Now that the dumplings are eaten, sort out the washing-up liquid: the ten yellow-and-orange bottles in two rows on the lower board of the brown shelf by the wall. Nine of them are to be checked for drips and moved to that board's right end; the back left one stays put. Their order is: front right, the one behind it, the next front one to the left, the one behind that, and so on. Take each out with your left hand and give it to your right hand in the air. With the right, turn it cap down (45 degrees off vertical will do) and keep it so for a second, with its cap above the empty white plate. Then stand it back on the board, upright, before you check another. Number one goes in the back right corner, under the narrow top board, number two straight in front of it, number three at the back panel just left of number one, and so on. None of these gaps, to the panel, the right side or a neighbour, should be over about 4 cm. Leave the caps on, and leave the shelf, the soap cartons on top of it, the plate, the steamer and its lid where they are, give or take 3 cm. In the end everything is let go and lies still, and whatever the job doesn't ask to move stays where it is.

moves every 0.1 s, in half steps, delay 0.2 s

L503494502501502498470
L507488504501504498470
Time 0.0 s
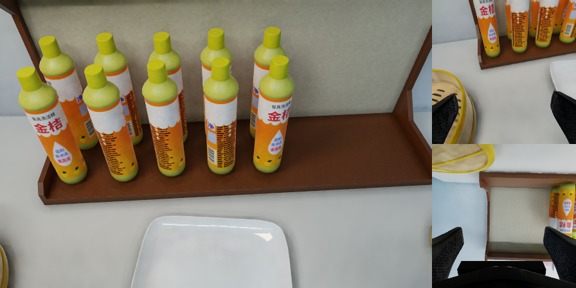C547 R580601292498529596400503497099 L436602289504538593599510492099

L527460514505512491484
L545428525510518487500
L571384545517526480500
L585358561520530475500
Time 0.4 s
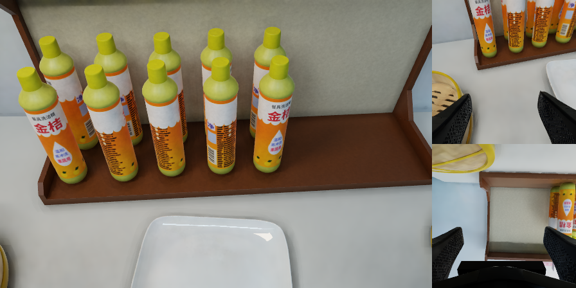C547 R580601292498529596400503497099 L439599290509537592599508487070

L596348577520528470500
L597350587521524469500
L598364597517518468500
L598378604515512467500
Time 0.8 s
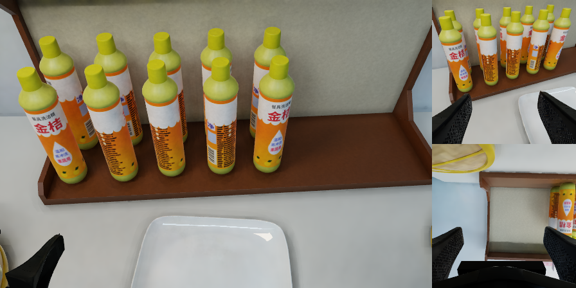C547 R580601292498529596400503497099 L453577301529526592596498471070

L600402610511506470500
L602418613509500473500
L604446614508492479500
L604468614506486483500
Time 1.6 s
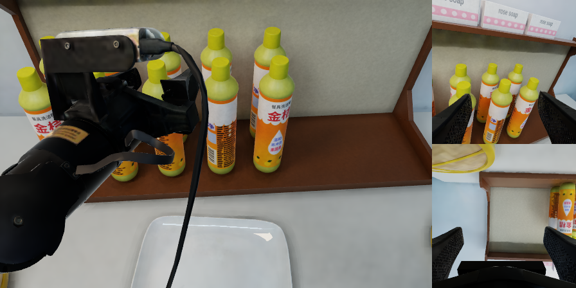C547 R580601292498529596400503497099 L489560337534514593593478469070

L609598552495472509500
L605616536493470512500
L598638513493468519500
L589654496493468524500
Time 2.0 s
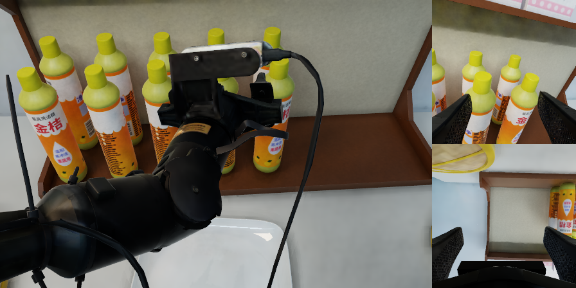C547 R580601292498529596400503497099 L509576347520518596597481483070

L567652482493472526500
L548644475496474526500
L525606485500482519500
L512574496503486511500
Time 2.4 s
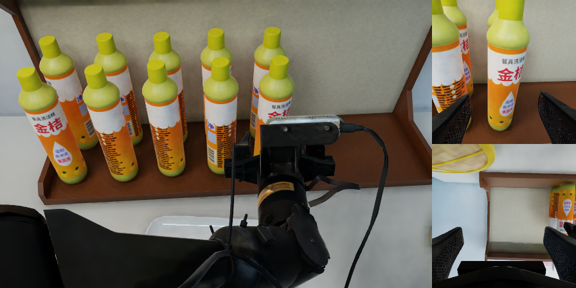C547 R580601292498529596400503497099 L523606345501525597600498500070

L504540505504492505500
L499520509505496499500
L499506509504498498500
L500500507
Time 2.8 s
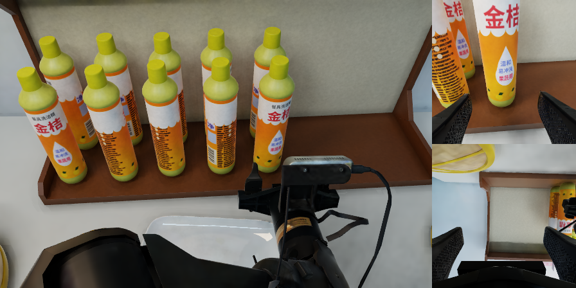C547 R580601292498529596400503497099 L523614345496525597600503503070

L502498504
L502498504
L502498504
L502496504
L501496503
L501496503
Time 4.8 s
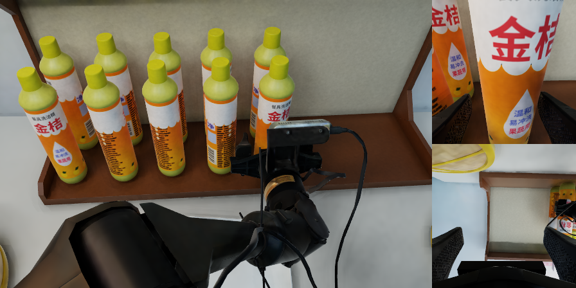C547 R580601292498529596400503497099 L520613365494522597600501506070

L512506500499504502460
L511504497499504502460
L509504496499504502460
L507506497497502501460
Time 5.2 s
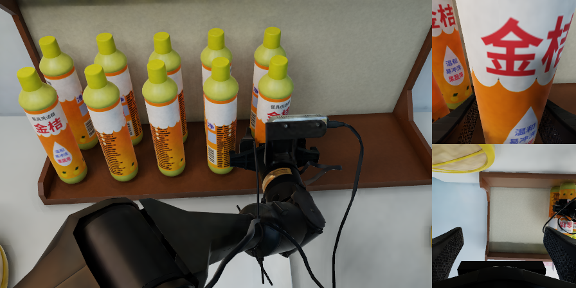C547 R580601292498529596400503497099 L521613366495522597600501505044

L505506496497502501460
L504506498497502501460
L503506499497502501460
L504496498
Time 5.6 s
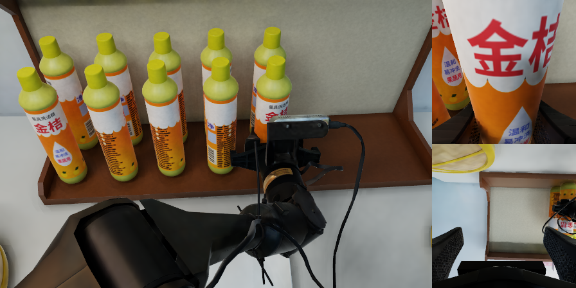C547 R580601292498529596400503497099 L521613366495522597600501505042

L502484497
L501456494
L501428491
L502426478
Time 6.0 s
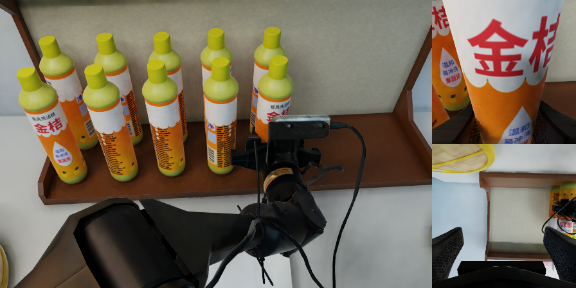C547 R580601292498529596400503497099 L521613366496523597600503504042

L502422466507498497490
R501494503 L504424451511500493490
R501488503503500499500 L503428441514502492490
R499458513509498496500 L494430433517514492490
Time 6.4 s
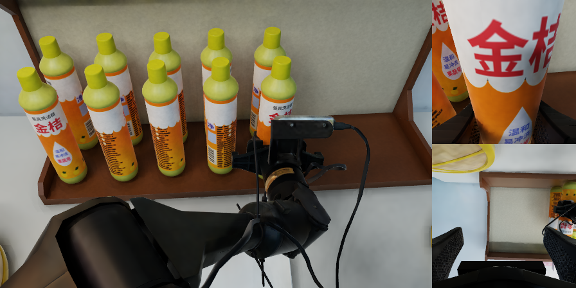C547 R580601292498529596400503497099 L522613361497530595600505501042

R497428524519496493500 L487432429520528491490
R480384541530488490500 L484432430518542490490
R462358554536480487500 L489430430517552487490
R432352562538466488500 L493400435518552485490
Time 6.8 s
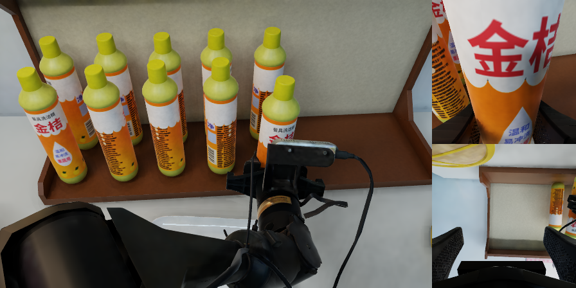C547 R579594295497524597400504496099 L520614347511531594599506487042

R410356563538456488500 L494374440517550484490
R383380558529444492500 L492358444518548483490
R372400549525444494500 L490358443518548483490
R404436531514454497500 L495384466518532485490
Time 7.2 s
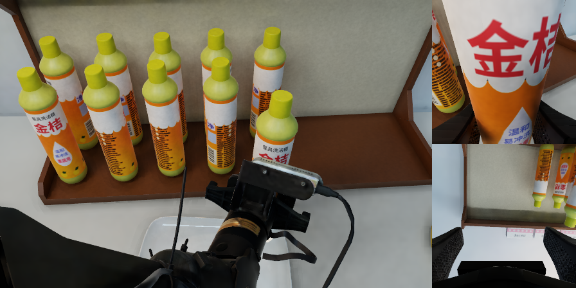C547 R566572305477508597404512476099 L518606334540533586590503457042

R393458519505444499484 L494410456517538484490
R366474512497428501484 L489430442517548484490
R342496498486414501492 L483438424516560482490
R340512482478410501500 L489436414514566481490
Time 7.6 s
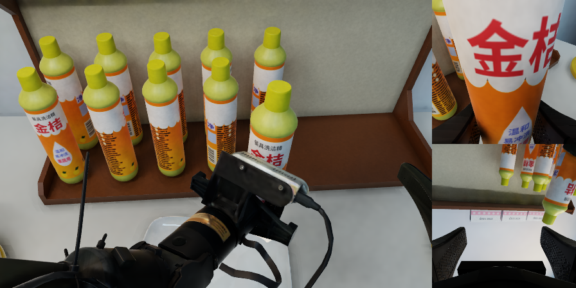C547 R548564310448504586416514448084 L515600326559532574578501437042

R371524470474422501500 L500428427515556476490
R394532463473432498500 L509424442516544474490
R433524471480454497500 L513424468516528474490
R461512479488472500500 L514426485513516475490
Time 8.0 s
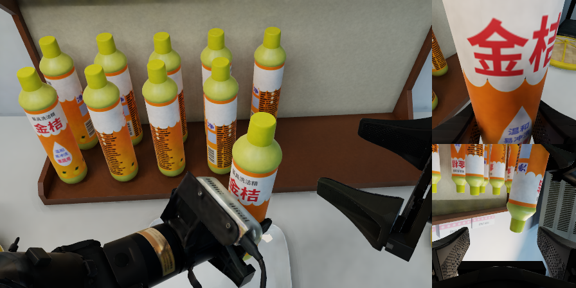C547 R525569308417515554446503416084 L511601314578533552555501417041

R481502489496486500500 L512428496512508477490
R490498494500492500500 L513430498512504477490
R492498498 L512430500513502478490
R494496499 L512430500513502478490
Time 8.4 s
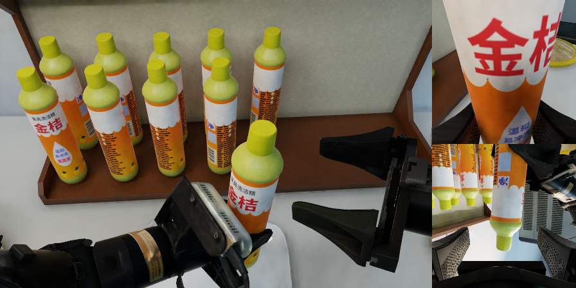C547 R521571306412518543456499410084 L511600312582533548551500414041

R496496500 L512440500512502479490
R496496500 L509458501509502485490
R497498498 L505474503505502491490
L502488504
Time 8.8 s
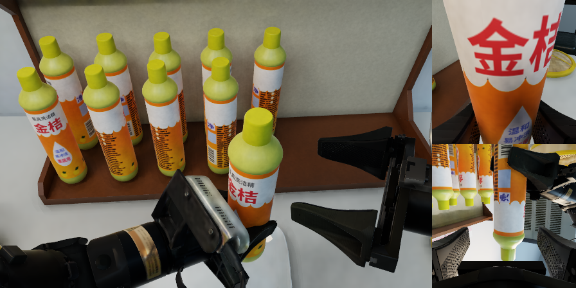C547 R521570306411517542457498410084 L512593311584523548550499413041

L502494504
hold
hold
hold
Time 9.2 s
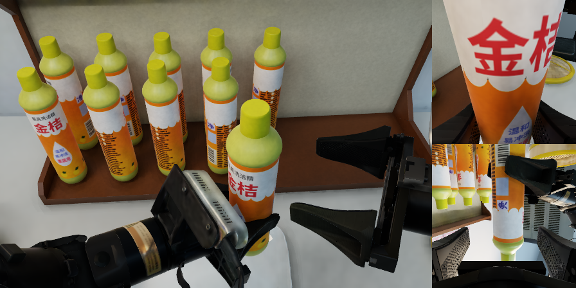C547 R520570305411517542457499410084 L513592312585521549550500413041

hold
hold
hold
hold
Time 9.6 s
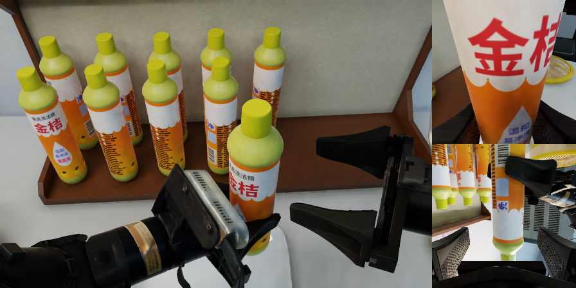C547 R520570305411517542457499410084 L513592312585521548549500413041

R493500503
R487500506
R464498518
R446498531
R436500540497506501500
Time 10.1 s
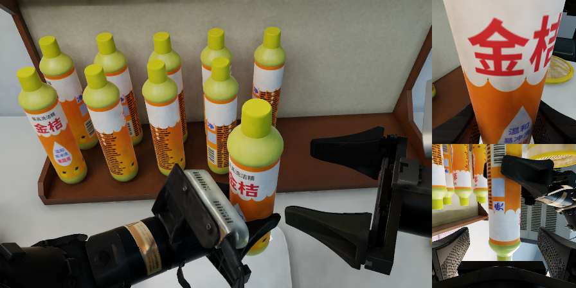C547 R517570305409517539460500408084 L513592312585521548549500413041

R431502545497508501500
R450502535498508499500
R470502526498508499500
R491502515498506499460
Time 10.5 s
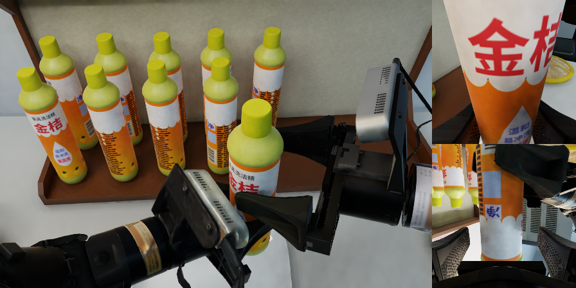C547 R505570310410517539460499408084 L513592312585521548549500413041

R500504512498506499460
R504502509498506499460
R503502507498504499460
R503504507498504499460
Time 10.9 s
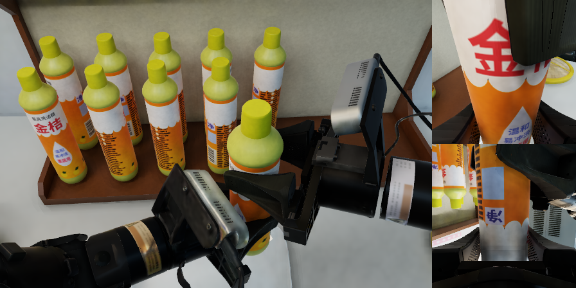C547 R504570311410517541459499409047 L513592312585521548549500413041

R504502505498504499460
R502502504498502499460
R502504504498502499460
R502502504
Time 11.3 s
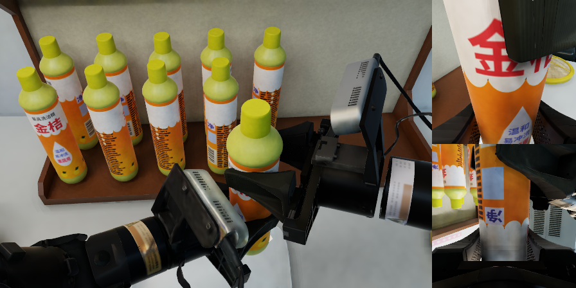C547 R504570311410517541459499409045 L513592312585521548549500413041

R502502504
R502502504 L500500500500498500537
R502502504 L500500500500498500537
L497502501500498500530
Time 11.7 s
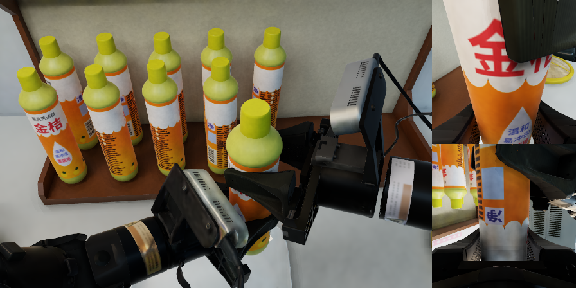C547 R504571312411518541458499409045 L513591312585521548550500413047

R497484493504498505490 L495526497496500507510
R493466489507494511490 L493536496493500512500
R493464489505494510490 L493536496494498510500
R494468491506496509490 L493534496494498510500
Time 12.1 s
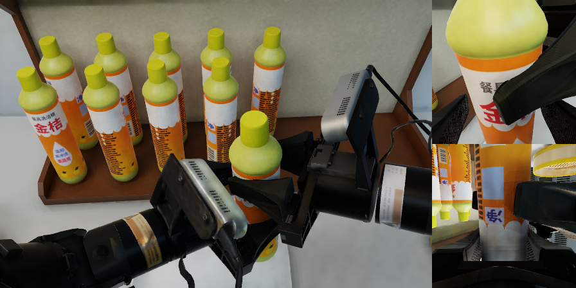C547 R505575313412523543456498410045 L514587313586516549550500413077

R496476495505498508490 L493526496495500509500
R498484499 L497518498495500504500
R500490500 L483508490
R500494500 L469502481
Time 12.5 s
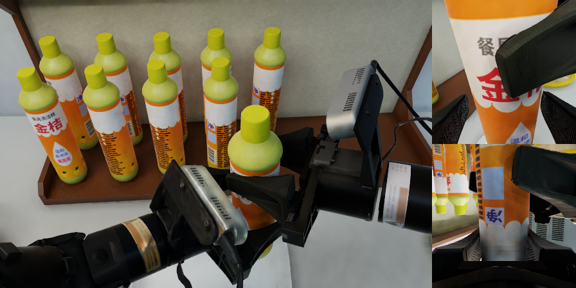C547 R504573312411519542457498410045 L513590312585519549550501413077

R499498502504498498490 L443492467
R497498501508498495490 L423480460502498497500
R495500497530494485490 L412482472501488498500
R493502496548492475490 L405490487500476500500
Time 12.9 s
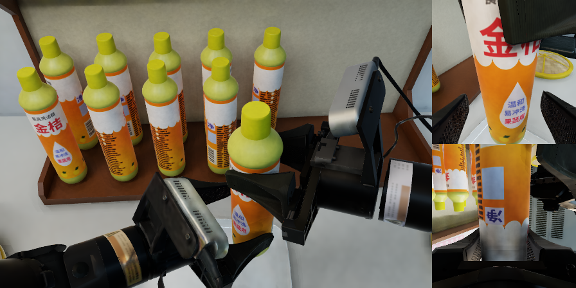C547 R504571312411518542457499410045 L504592308584523550551500414077

R490502494577488462490 L395506518498458503500
R489500495596484453490 L387522544494442506500
R489500498609484447490 L386530557493436508500
R493500500616484444490 L386528560494434506500
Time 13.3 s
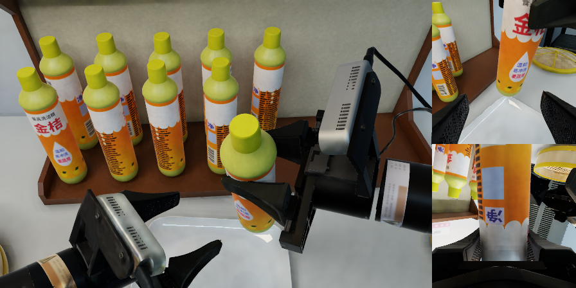C547 R502571311410518541468539413045 L488593309572526564566499425077

R495502501617484442490 L411518547497448505500
R498504503620482442490 L435510533499462502500
R501504503621482440490 L464502520500480500500
R501504503621482440490 L482498510500490500500
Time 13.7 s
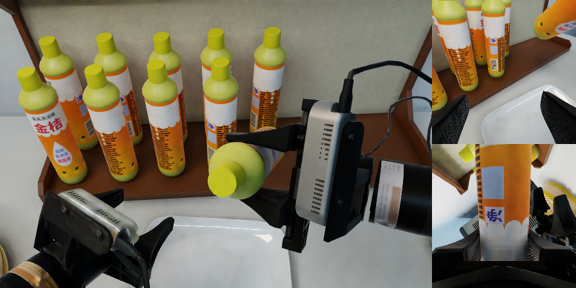C547 R501570310411518541496589454045 L473598317548531582586500449077

R502506501622482441490 L492498505
R502506501623480439490 L495498504
R500506500621480440490 L498494503
R500506500618480441490 L498494503
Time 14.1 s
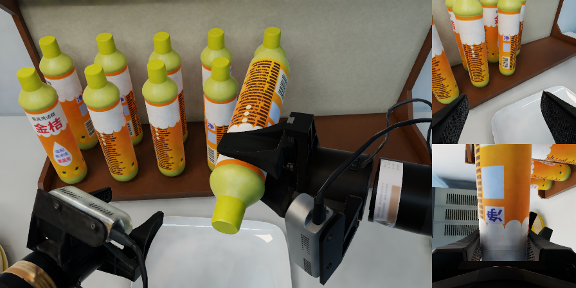C547 R501570311411518542528594520045 L471599317545532583588500452077

R500506500604482448490 L498494503
R500506500588486455490 L499494502
R500506500558490470490 L501494503
R500506500536494480490 L501494503
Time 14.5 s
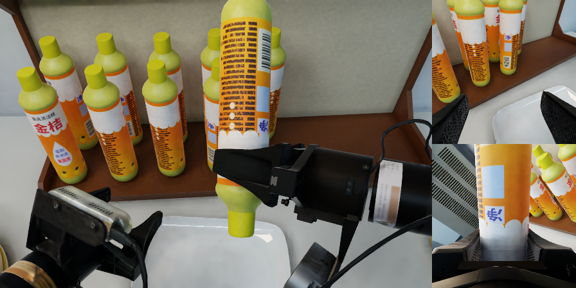C547 R501570311411518542544557570045 L471599318545532584588500453077

R502506501517498487490 L502494501
R502506501509500494490 L502494501
R502506501506500494490 L501496503
R502506501503500495490 L499496502
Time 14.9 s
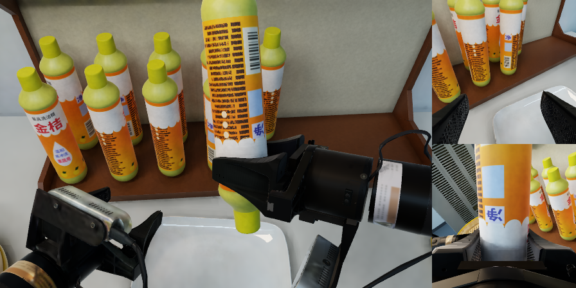C547 R501570311411518542545543578045 L471599318544532584588500453077

R502506501
R502506501
R502504501
hold
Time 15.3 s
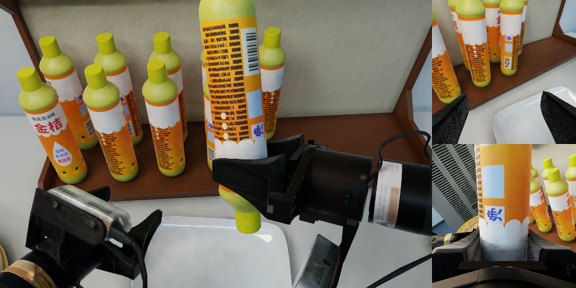C547 R501570311411518542546542579045 L471598318544532584588500453077

hold
hold
hold
hold
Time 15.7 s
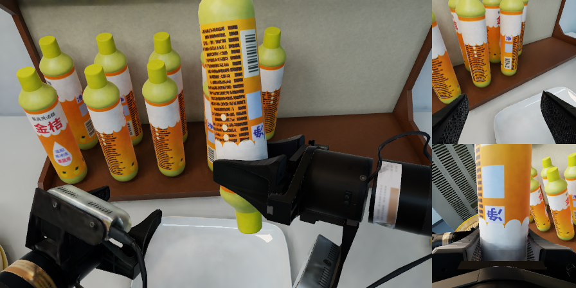C547 R501571311411519542546541579045 L471598318545532584588500453077

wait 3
R500500500496502502490
R501500503492502505490
R508500514472510516490
R516502528451518526490
R536506560425532543490
R555510590405544557490
R579516613395554569490
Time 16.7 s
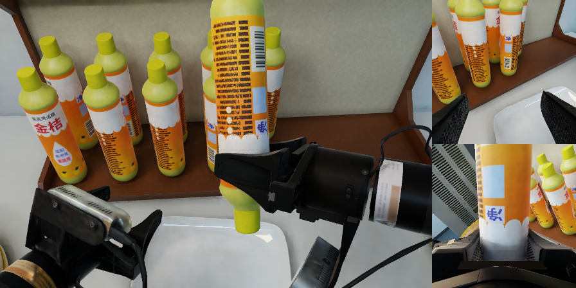C547 R503570314413518545546561564045 L471598318545532584588500453077

R594516623393560580490
R607516621399560589490 L505500503
R614514616406560593490 L510502506
R624514608414560600490 L535504524503492499500
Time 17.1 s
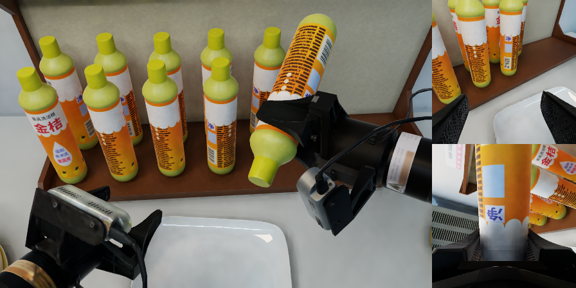C547 R518574333426518565524597500045 L471598318545531584588500453077

R630512602421560604490 L559512538503488499500
R640512592429560609490 L587518560504478498500
R646514587436560613490 L606524576504472498500
R654516575447560618490 L622526584505468499500
